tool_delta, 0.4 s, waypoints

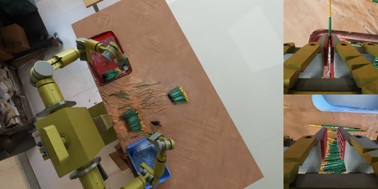R 54 1211 -237, -35 94 -2, -81 -31 -50, 16. L -127 1172 296, 11 98 -17, -85 0 -52, 4. Camera 1287, 0 100 8, 100 0 0

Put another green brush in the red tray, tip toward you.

R452465498514508453502 L457524490490500553496
